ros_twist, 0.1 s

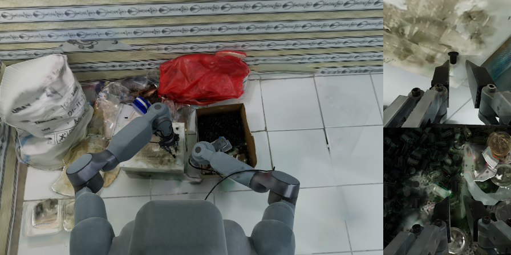R 442 -180 46, 23 -36 -90, -84 -54 0, 18. L 422 59 135, -26 -15 -95, 46 -89 1, 19. Camera 49 -18 1552, 33 0 -94, 0 -100 0

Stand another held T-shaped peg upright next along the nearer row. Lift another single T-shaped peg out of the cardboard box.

right_twist: {linear: {x: -0.001, y: -0.020, z: -0.026}, angular: {x: 0.00, y: 0.01, z: -0.24}}
right_gripper: {position: 0.018}
left_twist: {linear: {x: -0.037, y: 0.004, z: 0.008}, angular: {x: -0.08, y: 0.23, z: 0.06}}
left_gripper: {position: 0.018}
